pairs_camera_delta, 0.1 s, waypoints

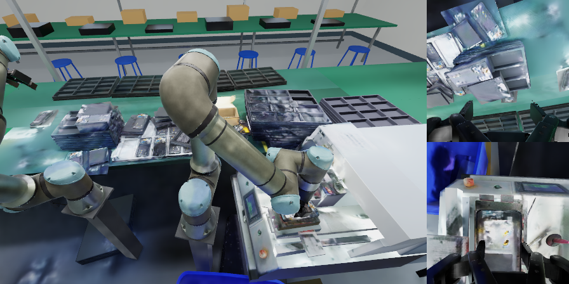R 337 278 789, 1 76 65, -12 -64 76, 58. L -814 -242 824, 9 31 95, -98 -12 14, 88. Camera 1566, -1 -73 -69

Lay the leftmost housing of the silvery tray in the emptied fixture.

R: position x=-1 y=+8 z=+8 rotation rx=+0.1 ry=+0.7 rz=-0.3 grip=-12 | L: position x=-1 y=+1 z=+0
